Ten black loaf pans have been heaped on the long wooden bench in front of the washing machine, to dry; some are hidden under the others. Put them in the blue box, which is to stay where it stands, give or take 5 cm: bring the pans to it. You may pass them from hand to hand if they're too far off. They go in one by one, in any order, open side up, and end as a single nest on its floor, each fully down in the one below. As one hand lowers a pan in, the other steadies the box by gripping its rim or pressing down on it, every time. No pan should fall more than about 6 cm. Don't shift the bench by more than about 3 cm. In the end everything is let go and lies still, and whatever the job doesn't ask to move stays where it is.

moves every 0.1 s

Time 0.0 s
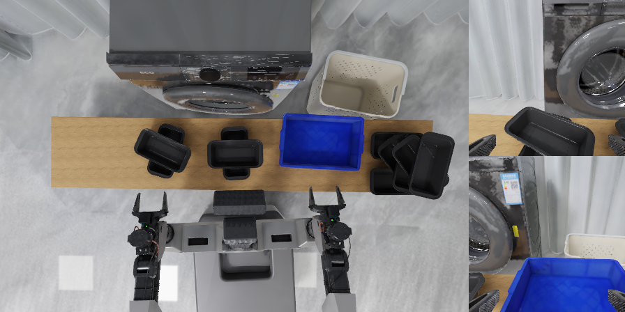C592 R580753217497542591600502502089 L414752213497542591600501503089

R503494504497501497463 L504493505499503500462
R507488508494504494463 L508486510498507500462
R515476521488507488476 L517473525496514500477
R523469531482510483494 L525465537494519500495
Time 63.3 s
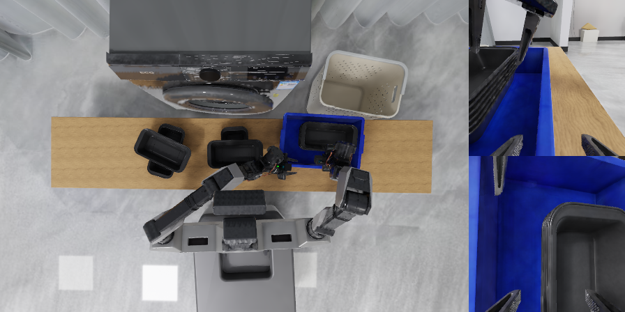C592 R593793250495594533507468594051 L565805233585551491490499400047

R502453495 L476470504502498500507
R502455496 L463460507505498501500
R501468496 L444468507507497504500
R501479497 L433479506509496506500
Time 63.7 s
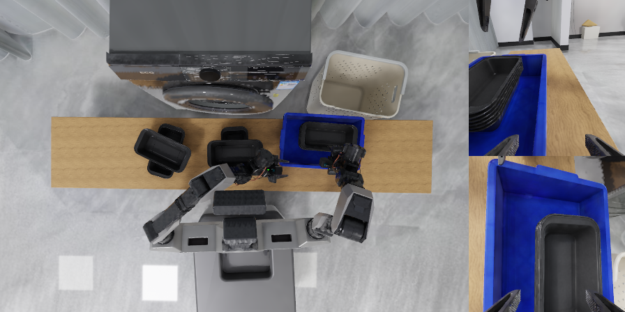C592 R594778248495593535507465593051 L551794232584554496492506401051

R500491498 L423489505509495509500
R500498498 L422490505509495509500
R500501498 L423488504510495508500
R500502497 L424487505510495508500
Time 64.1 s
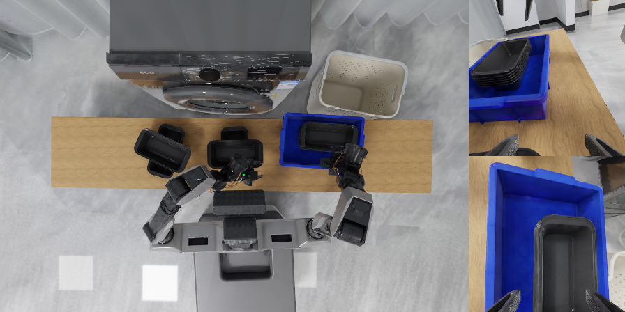C592 R594776248496593536507465593051 L521792232576564508495518402051

R500502498 L423489503510495508500
R500503498 L424489504510494508500
R500503498 L432491503508495507500
R500502497 L441491503508495506500
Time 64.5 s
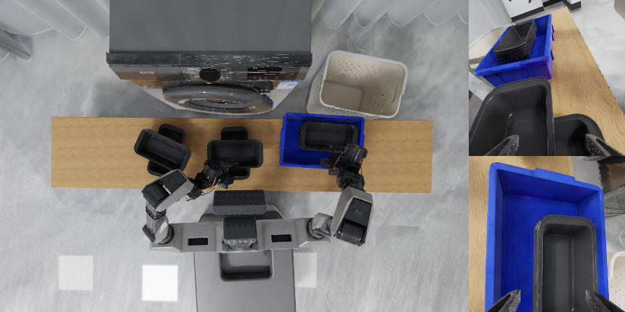C592 R594776248496593536507465593051 L494790232568571520497530405051

R499502497 L458493504506496504500
R500502498 L471494503504497503500
R499503497 L486495504502498501500
R499503497 L494496504
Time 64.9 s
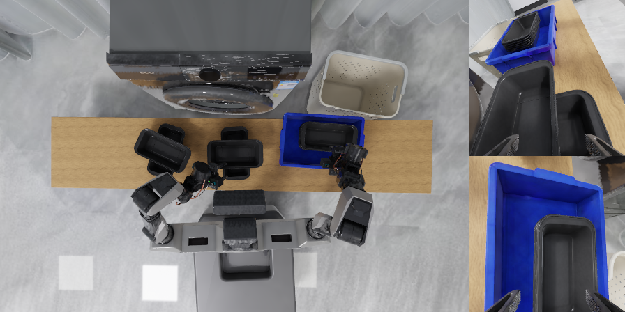C592 R594776248496593536507464593051 L485788232565572524498533406051

R499503498 L498498503
R500503498 L498498503
R500503497 L498498503
R500503497 L498498503
R499503497 L498498503
R499502498 L499498503
R499502498 L499498503
R500503497 L499498503
R500503497 L499498503
R499503497 L499498503
R499502498 L498498503
R500502498 L498504503
R500503497 L498509504
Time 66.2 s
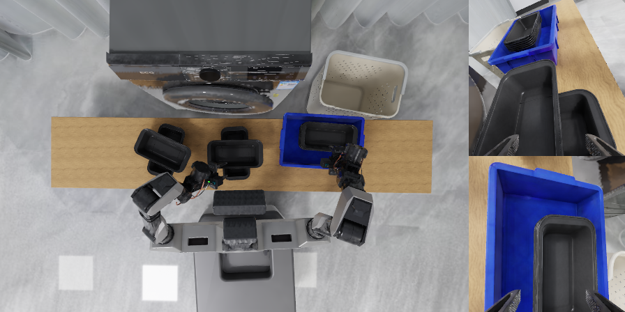C592 R594776248496593536507464593051 L485789233565572526499534406051

R499503497 L500520504501498500500
R499503498 L502527504
R500503498 L504527503
R500503497 L506522504
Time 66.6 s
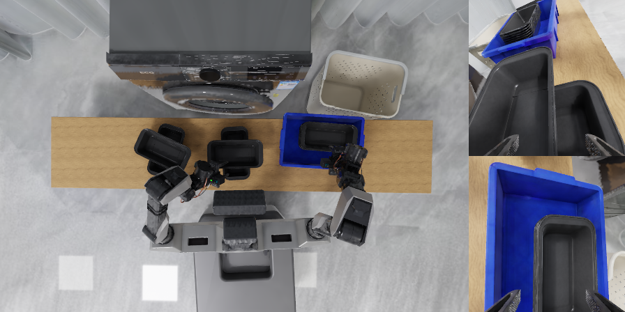C592 R594776248496593536507464593051 L486798234564572526500534406051

R499503497 L506512505500499500460
R499502497 L505507505500499500460
R500502498 L503502504501499499462
R500503498 L501500504501499499482
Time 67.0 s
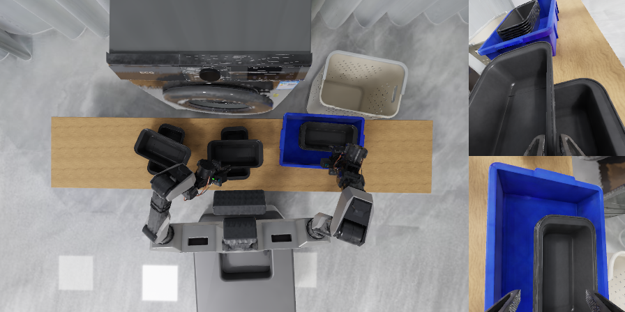C592 R594776248496593536507464593051 L488800235564572526500534406008

R499503497 L499500503500499500493
R499503497 L500499502500499500493
R499503498 L500499502501500500493
R500503498 L500499502
R500502497 L499499503
R500502497 L499499503
R499503498 L500499503
R499503497 L500499502
R499503497 L500499502
R500503497 L500499503
R500503498 L500499503
R500502498 L499491503
R499502497 L499484503
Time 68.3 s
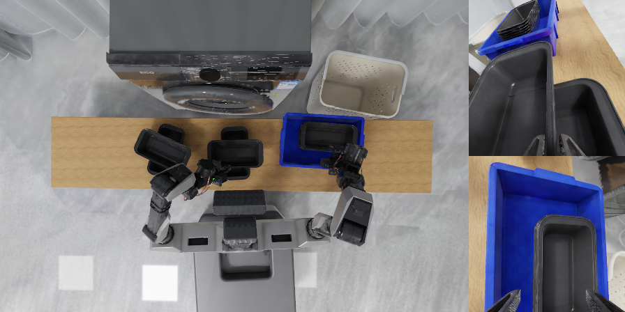C592 R594776248496593536507464593051 L488800235564573525499533406008

R499502498 L504466503
R499503497 L512450506
R494501495498499502500 L537447512504500495493
R488499493498499504500 L555454516504500494493
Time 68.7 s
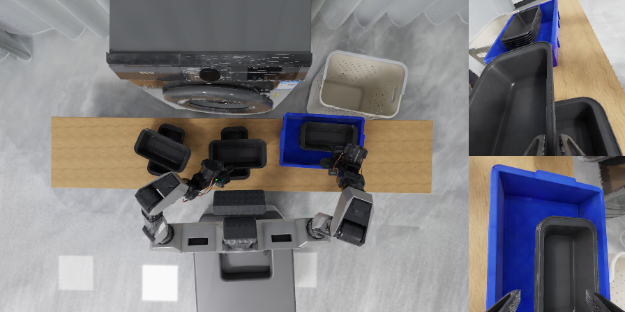C592 R593776248494593535507465594051 L494787235562575525499532405008

R474494488499496508500 L567471514503501495493
R462490484500494512500 L569485512502502497493
R454487479500492514500 L569494511502502498493
R450486477500491516500 L569496510502502498493
